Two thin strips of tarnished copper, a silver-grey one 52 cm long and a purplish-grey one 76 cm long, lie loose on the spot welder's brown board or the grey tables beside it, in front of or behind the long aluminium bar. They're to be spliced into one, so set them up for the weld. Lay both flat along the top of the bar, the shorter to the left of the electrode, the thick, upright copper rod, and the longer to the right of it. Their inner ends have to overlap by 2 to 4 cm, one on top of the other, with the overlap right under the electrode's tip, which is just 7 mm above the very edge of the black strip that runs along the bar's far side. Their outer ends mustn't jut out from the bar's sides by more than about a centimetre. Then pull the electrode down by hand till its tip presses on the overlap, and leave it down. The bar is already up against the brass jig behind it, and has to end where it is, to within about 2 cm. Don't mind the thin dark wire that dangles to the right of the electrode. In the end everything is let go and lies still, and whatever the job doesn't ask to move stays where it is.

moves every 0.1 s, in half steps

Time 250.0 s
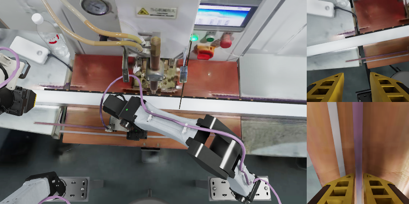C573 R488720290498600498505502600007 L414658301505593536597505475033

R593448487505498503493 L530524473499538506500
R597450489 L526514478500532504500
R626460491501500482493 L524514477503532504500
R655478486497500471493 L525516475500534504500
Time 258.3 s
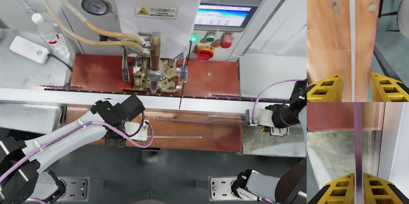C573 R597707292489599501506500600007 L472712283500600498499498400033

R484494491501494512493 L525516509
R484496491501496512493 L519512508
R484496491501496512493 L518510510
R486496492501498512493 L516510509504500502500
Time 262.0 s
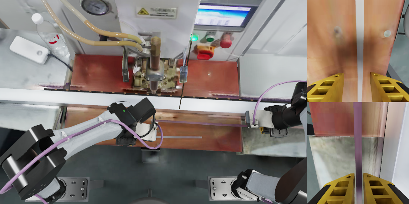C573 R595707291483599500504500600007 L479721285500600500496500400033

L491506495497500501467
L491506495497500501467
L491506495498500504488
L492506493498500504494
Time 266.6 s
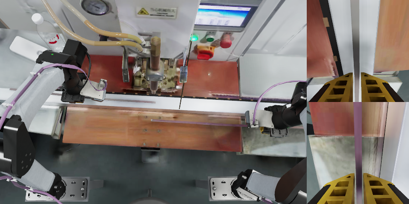C573 R595707291483599500504500600007 L436705316497600497492497400007

L499488515506498501494
L500488513506498501494
L501490510
L502494505
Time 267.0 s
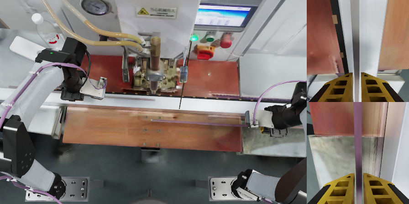C573 R595707291483599500504500600007 L436704318496600499492499400007

L502496501
hold
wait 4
L504498500500500500508
L509500500
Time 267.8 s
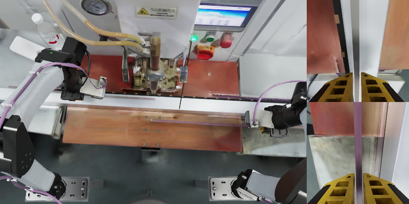C573 R595707291483599500504500600007 L436704318496600500493500400007

L511500501
L512502499
L514504499
L515506497
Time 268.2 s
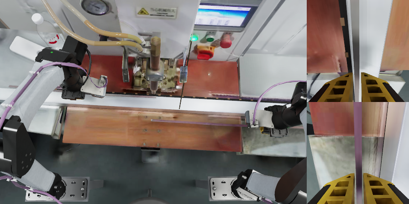C573 R595707291483599500505500600007 L437703319496600501494501400007

L511508497
L506508497
L505508496
L505508496
L505508496
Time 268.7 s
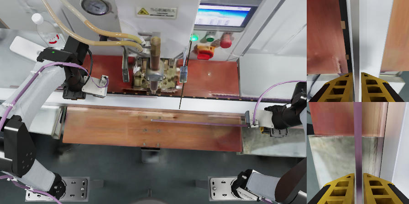C573 R595707291483599500505500600007 L437704319496600501494500400007

L505506496
L504504497
hold
hold
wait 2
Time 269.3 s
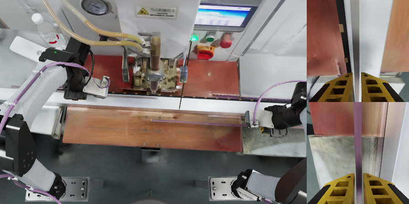C573 R595707291483599500505500600007 L438704318496600500493500400007

R502488501 L501500498498500499540
R503474499 L501500498500500500540
R504462500 L499500497498500499531
R505454496 L499500497498500499510
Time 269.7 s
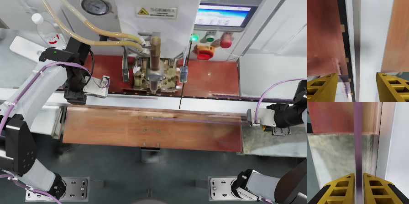C573 R596704293485599503505498600007 L438704319496600500493500400053

R500456491 L505472491499498497505
R497460485494498503493 L509442487502496496500
R493470483494496503493 L509436487502494496500
R493472492494496503493 L514446478509486487500
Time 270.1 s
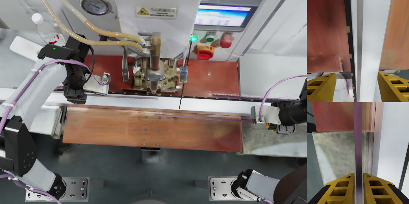C573 R597699293485599504506497600007 L439700319496600501495501400055

R493472501494496503493 L514458469514476478500
R495476513495496502493 L523464462521470470500
R493486521493496501493 L534472466524466463500
R491498525489498503493 L542478477529464459500
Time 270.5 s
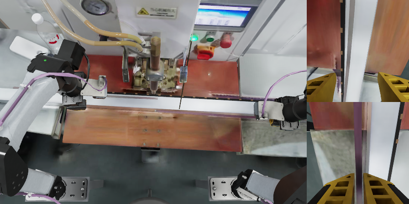C573 R598694296487599506505494600007 L441696313505600507509507401055

R491506529488498505493 L548482483532462458500
R493508530488498505493 L551480486533462456500
R493508530489498503493 L551476489535462457500
R492506532490498501493 L553474495535462456500
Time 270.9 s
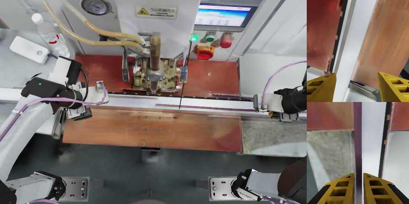C573 R598694302486599505505496600007 L446696307516597520529515405055

R494508533490498501493 L554472497535462456500
R494510533490500501493 L556474498536462454500
R493512535490500501493 L558472502536462454500
R485518528490498501493 L564472507536462454500
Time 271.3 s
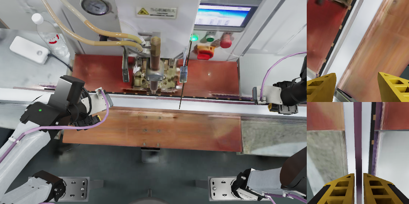C573 R598694308487599505506496600007 L453696302526590535547519414055

R478524524490498501493 L569470515538460455500
R481524515491498500493 L570470522540456456500
R487520511493500501493 L568468525540454456500
R495516509 L566464529543452455500
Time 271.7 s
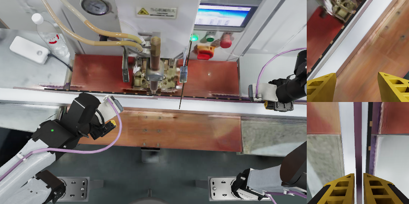C573 R596695309487599503506498600007 L464698299533582547561520423055

R496516507 L565458531545450451500
R496516507 L564454533546448450500
R496516507 L562450533545446447500
R496512507 L561450535545446447500
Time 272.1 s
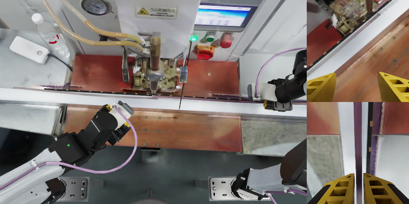C573 R596696309487599501506500600007 L475697298534569564576520438055

R499506506 L555458532542446448500
R500500504 L561460542538448450500
R501498503 L565458551538450450500
L557452554534458455500
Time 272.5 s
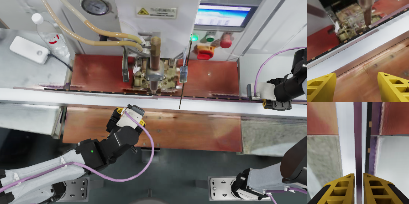C573 R596697310487599501505500600007 L484701300527558576587518455055

L558436556534464455500
L555426555532470454500
L549436549528476461500
L538448539524480468500
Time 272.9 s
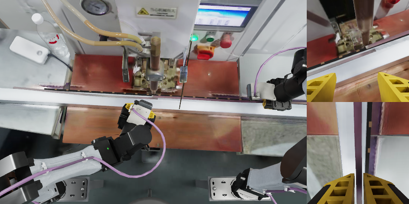C573 R596697310487599501505500600007 L491699306524548584593512466055

L530452532521484470500
L528452529520486472500
L527454526519488474500
L525456525518488476500
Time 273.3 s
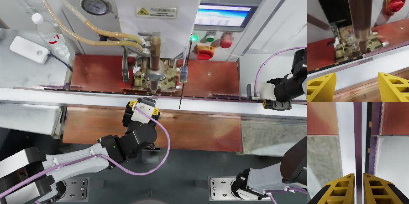C573 R596697310487599501505500600007 L495698308523544587595509470055

L524458522517488477500
L522458523516488479500
L517460518513490480500
L512462516513492480500
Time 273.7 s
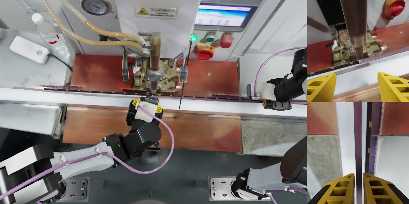C573 R596697310487599501505500600007 L497698310522542588596507473055

L507462513512492482500
L507464513511494483500
L505466512511494483500
L508466511511494483500
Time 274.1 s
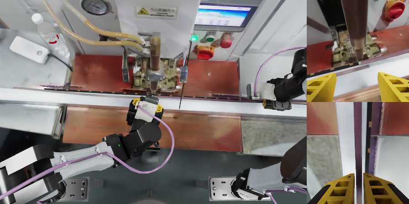C573 R596697310487599501505500600007 L497697310522541589596505474055

L506468510510494485500
L505474507508496489500
L504482505507498492500
L504488502503500495500
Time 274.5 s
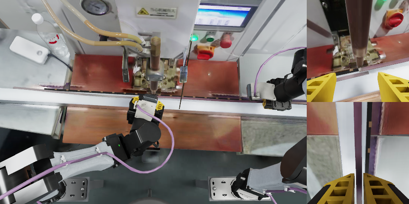C573 R596697310487599501505500600007 L498694311522536591597502476055

L502494501
hold
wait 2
R498502499500498500508
R496504500
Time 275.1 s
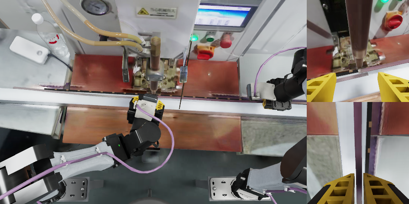C573 R596697310487599501505500600007 L498694311522536591597501476055

R494508499
R493510496
R494514494
R492516493
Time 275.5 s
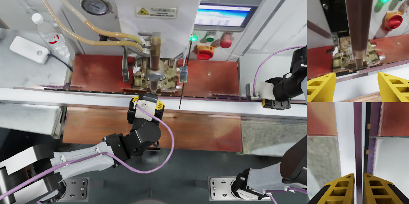C573 R595697311487599501504499600007 L498694311522536591597501476055

R491518491
R491520488
R493516487
R495514488
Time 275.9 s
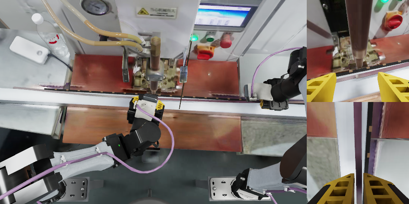C573 R594698311487599501503500600007 L498694311522536591597501476055

R496510491
R497510489
R497508489
R497508489
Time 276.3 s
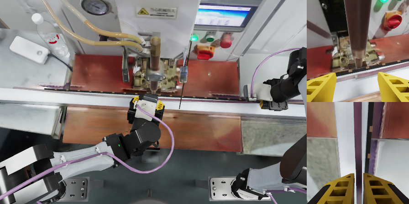C573 R594699310487599500503500600007 L498694311523536591597501476055

R498506492
R498500495
hold
R500494500
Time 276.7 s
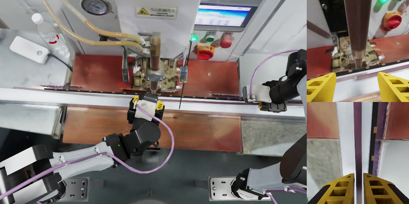C573 R594700309486599499504501600007 L498693311523536591597501476055

R500494500
R500494500
hold
hold
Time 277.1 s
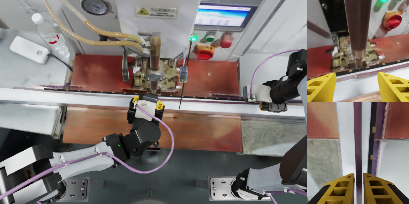C573 R594699309487599501505500600007 L498693311523536591597501476055

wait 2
R501500503
R499500506
R501500507
R501500507
R502500505
R502500505
R502500505
R502500505
R502500505
R502500505
R502500505
R500502504
hold
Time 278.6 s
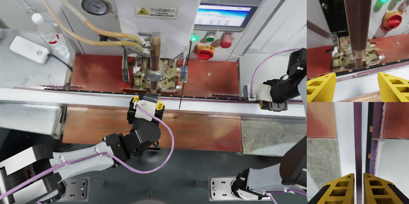C573 R594699310487599501504499600007 L498693311523536591597501476055

R498504499
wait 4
R500502500
R500504500
R500506500
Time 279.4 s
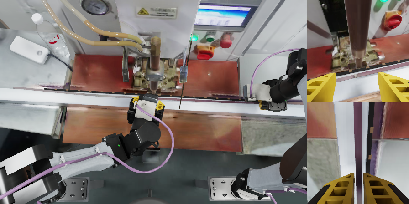C573 R594700310487599500504500600007 L498693311523536591597501476055

R500508500
R500508500
R500510500
R500514500
R500518500
R499520497
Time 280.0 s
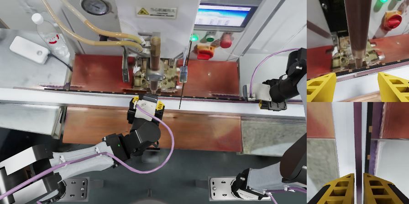C573 R594700311487599501504500600007 L498693311523536591597501476055

R497524496
R497526494
R496528491
R497530489
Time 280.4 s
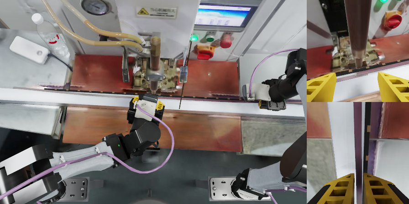C573 R594701311487599502505499600007 L498693311523536591597501476055

R497530489
R499526490
R498522492
R498518492
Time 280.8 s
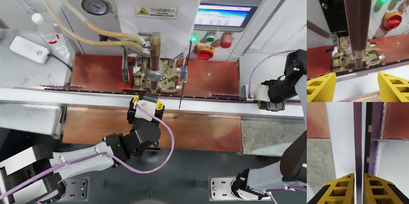C573 R594703311487599501505499600007 L498693311523536591597501476055

R498518492
R499518490
R499518490
R498514492
R498508495
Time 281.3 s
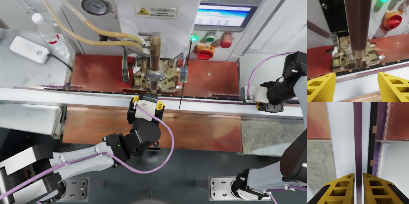C573 R594704310487599501505500600007 L498693311523536591597501476055

hold
hold
hold
hold
hold
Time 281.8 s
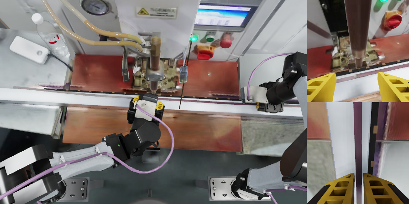C573 R594705310487599501505500600007 L498693311523536591597501476055

R500498500500500500525 L504510502500494500490
R500498500500500500525 L505520503498488499490
R500498500500500500514 L507528504498482499494
L509540505498476499500
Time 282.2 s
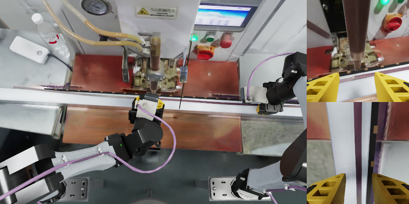C573 R594705310487599501505500600031 L500693312521535591598499479046

R500474500 L504550505496474503500
R500450500 L500554504496472503500
R500432500 L495548504496476503500
R500424500 L494546503499480502500
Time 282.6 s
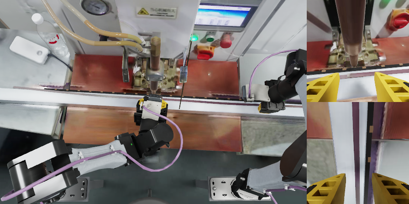C573 R594701311487599501505500600031 L501698312513537592599497487046

R498430495 L492542502498482504500
R497446489 L492536502500486504500
R497448489 L495532502500490504500
R498448492 L494532499500492504500
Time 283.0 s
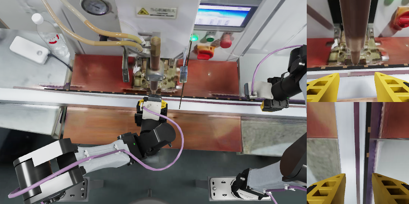C573 R594697311486599499505502600031 L501700313510537592600496491046

R498446495 L494534499500492504500
R498446495 L494534499500492504500
R498448495 L494534499500494504500
R498446495 L496534500502494505500
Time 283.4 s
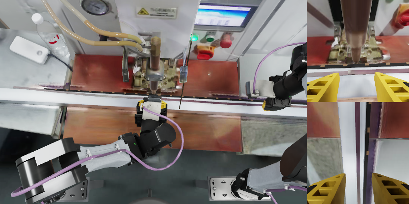C573 R594694311486599498505503600031 L501702313509538592600497492046

R497446496 L496534500502494505500
R498452495 L496532500502494505500
R498460495 L496526500503494504500
R498464495 L496522500501494503500
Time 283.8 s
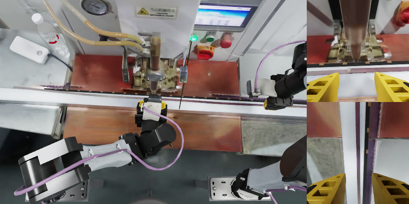C573 R594692311486599498505503600031 L501703313509538592600498492046

R497464496505500498500 L496522500501494503500
R499464497505500498500 L496522500501494503500
R499464497508500498500 L496518500
R499470497505500498500 L499508502
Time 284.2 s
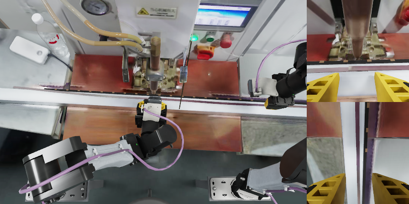C573 R594689311487599500505501600031 L500705313506537593600498494046

R497482496 L500508500
R498494499 L500508500
L498508499
R500504500 L498508499
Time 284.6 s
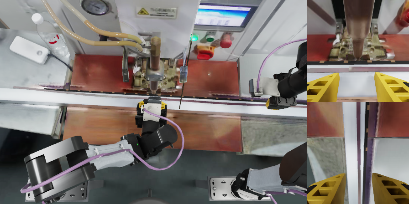C573 R594687310487599500505500600031 L500705313505536593600498495046

R501504503 L498508499
R501504503 L498508499
R501504503 L498508499
R501504503 L498508499
R501504503 L499506497
R501504503 L501506498
R501504503 L501506498
R501504503 L501506498
L501506498
L501506498
L501506498
L501506498
L499506497
L499506497
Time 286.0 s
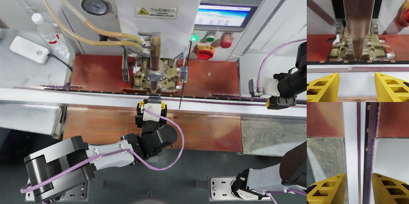C573 R594687310487599500505501600031 L500705313505536593600498495046

L498504499
L498504499
L498504499
L498504504
L500504509
L501504512
L500504516
L500504521
L499506522
